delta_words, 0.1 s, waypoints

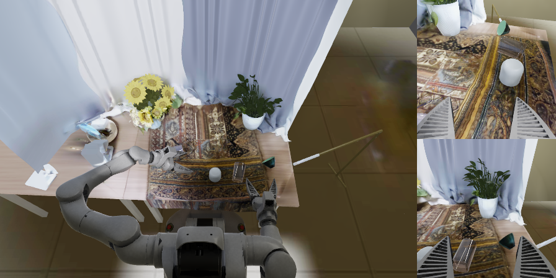R 247 1133 486, 4 36 93, 100 -1 -3, 119. L -121 1265 654, 70 68 24, 31 2 -95, 108. Camera 1365, 0 84 54, 100 0 0

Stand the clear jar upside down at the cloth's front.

L left 27 up 7 away 24 tipnear 2 tipleft 10 open 2
